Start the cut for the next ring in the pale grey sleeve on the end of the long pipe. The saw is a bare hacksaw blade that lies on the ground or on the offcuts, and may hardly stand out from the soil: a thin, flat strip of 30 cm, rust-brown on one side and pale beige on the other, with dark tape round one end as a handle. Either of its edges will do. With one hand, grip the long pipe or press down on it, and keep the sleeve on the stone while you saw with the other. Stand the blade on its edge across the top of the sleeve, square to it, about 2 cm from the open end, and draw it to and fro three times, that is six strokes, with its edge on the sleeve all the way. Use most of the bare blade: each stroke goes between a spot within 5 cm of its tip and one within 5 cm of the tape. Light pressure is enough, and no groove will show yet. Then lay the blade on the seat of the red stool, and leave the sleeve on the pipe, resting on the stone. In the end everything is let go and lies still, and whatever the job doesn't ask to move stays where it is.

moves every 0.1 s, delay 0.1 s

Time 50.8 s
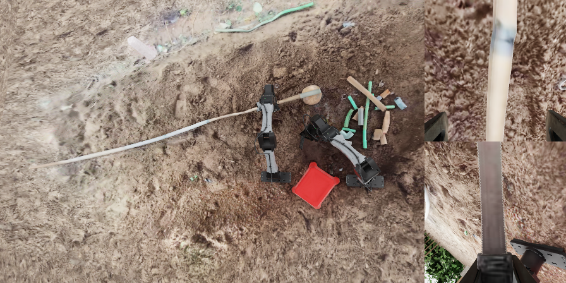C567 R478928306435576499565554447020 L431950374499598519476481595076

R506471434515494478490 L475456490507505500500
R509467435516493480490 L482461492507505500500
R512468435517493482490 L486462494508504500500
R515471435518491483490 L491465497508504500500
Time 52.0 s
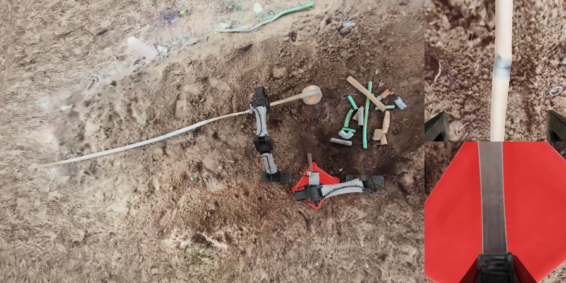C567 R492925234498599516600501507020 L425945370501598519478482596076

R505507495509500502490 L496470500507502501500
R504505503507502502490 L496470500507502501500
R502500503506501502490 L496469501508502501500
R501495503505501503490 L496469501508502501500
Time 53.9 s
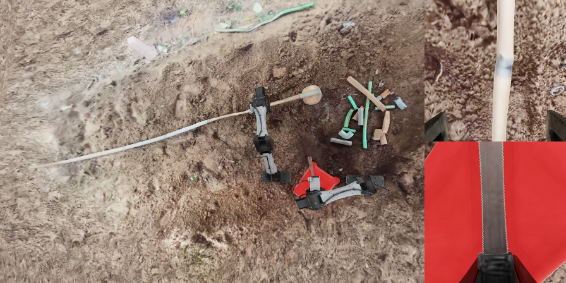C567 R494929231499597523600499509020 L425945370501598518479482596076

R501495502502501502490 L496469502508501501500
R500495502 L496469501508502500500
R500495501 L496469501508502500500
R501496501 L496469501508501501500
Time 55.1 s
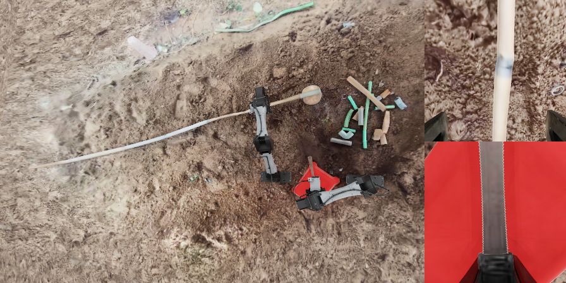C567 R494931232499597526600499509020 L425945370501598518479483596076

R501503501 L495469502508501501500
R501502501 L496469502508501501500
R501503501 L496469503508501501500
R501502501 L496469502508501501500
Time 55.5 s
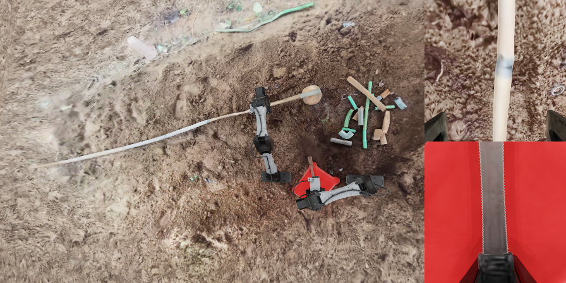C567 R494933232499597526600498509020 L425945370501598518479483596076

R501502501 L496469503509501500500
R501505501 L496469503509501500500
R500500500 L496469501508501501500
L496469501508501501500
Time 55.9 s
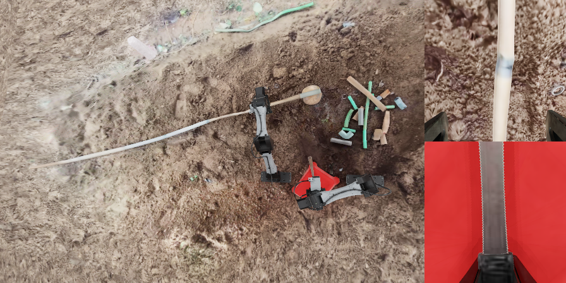C567 R494933232497597525600501509020 L425945370501598518479483596076

R500499500 L496469501508501501500
L496469501508501501500
R500499500500500500526 L496469501508501501500
R499499500500500500526 L496469501508501500500
R501500500500500499521 L496472501507501500500
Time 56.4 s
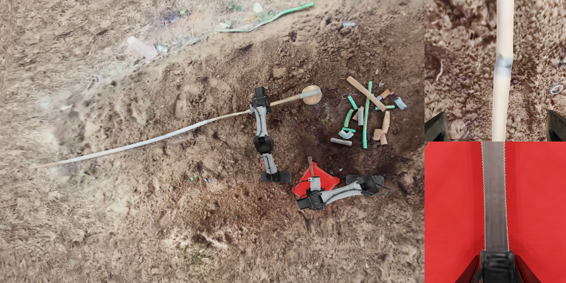C567 R493933232495597525600503509034 L425943370501598520479481596076

R503500500 L497481501505501500500
R503500500 L498488502503502500500
R503500500 L499489501503502500500
R503500500 L499489502503501500500
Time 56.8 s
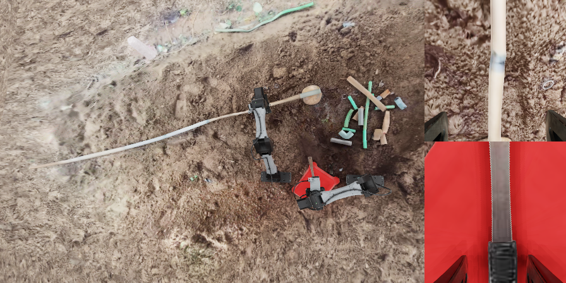C567 R493933232495597525600503509045 L424940370501598522479478595076

R503491500 L499489502503501500500
R501482499 L499489502503501500500
R493467500497502507500 L499489502503501500500
R488457502494503513500 L499489502503501500500
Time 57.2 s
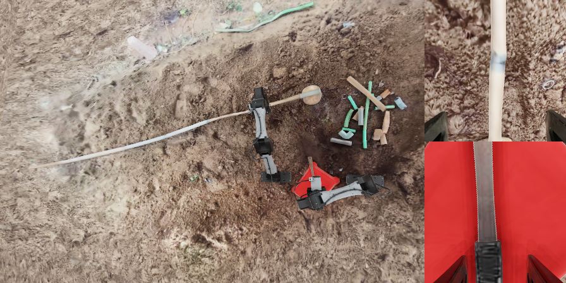C567 R495930233498596526600499509045 L424940370501598522479478595076

R489451507493505518500 L499489502503501500500
R491446512492506522500 L499489502503501500500
R494448514492507523500 L499489502503500500500
R496453514493506521500 L499491502
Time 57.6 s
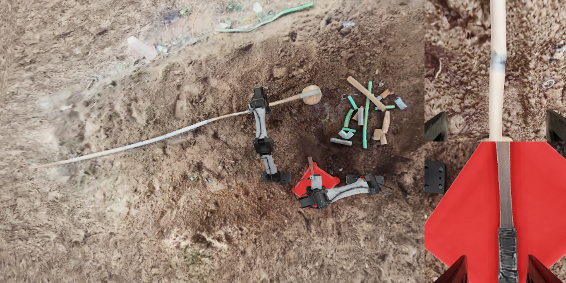C567 R492916235482596521598518504045 L424939370501597523480478595076

R497463511494505516500 L499493502
R496468509495504514500 L499494502
R496477505496503511500 L499494502
R496483503497502508500 L499494502
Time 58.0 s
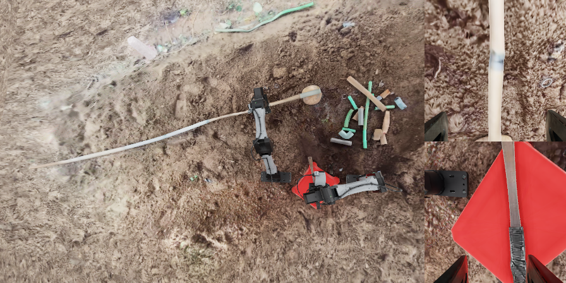C567 R492909238473594520596528500045 L424939370501597523480478595076

R496486502497501507500 L499494502
R496487502497501506500 L499495502
R496488501498501506500 L499496502
R497488501498501506500 L500497501
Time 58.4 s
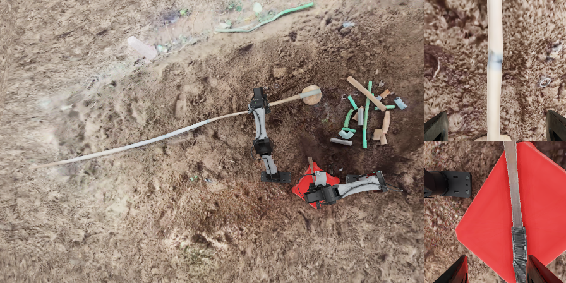C567 R492908238472594519596529499045 L424938370501597524480477595076

R497488501498501506500 L500497501
R497488501498501506500 L500498501
R497488501498501506500 L500498501
R497488501498501506500 L500498501
R497489501498501505500 L500498501
R498492501498501503500 L500498501
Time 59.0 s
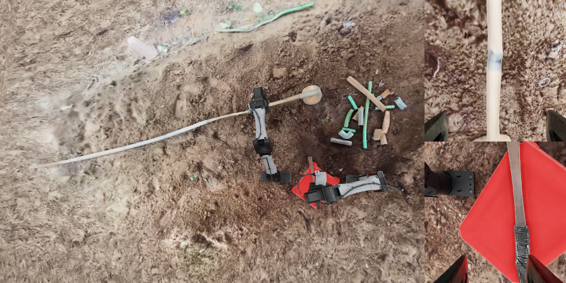C567 R492907238469593519595532499045 L424938370501597524480477595076

R499496501 L500498501
L500498501
hold
hold
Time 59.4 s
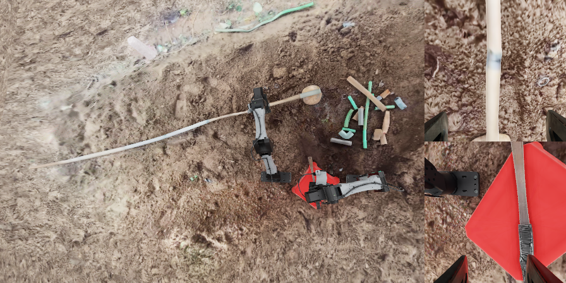C567 R491905238467593518594534498045 L424938370501597524480476595076

hold
hold
hold
hold
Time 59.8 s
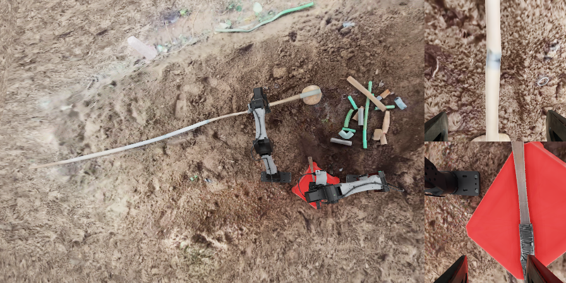C567 R491905238467593518594534498045 L424938370501597524480476595076

hold
hold
hold
hold
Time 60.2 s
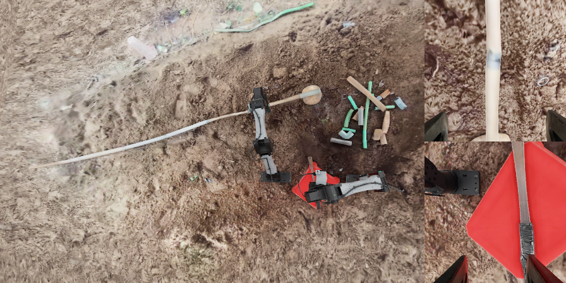C567 R491905238467593517594534498045 L424938370501597524480476595076

hold
hold
hold
hold
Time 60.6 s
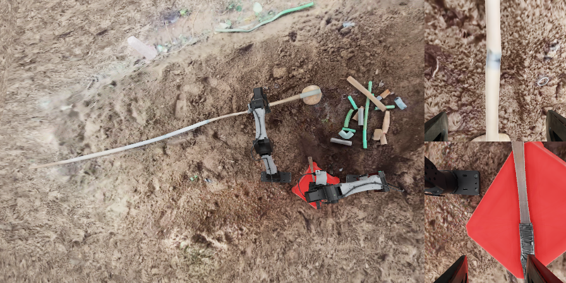C567 R491905238467593517594534498045 L424938370501597524480476595076

hold
hold
hold
hold
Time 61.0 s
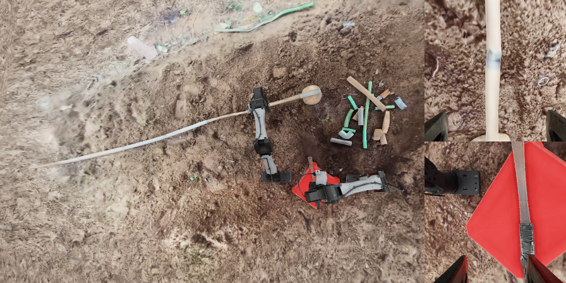C567 R491905238467593517594534498045 L424938370501597524480476595076

done
